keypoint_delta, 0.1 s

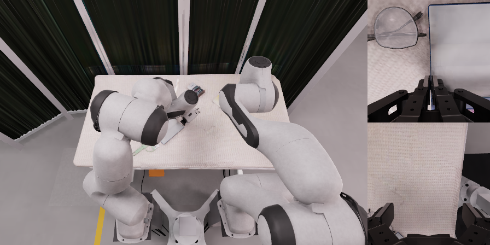R 240 826 477, 0 100 -4, 4 -4 -100, 85. L -56 1065 636, -27 92 29, -72 0 -69, 3. Camera 1122, 0 88 48, 100 0 0

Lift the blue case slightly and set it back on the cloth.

L484490513527512479521513472
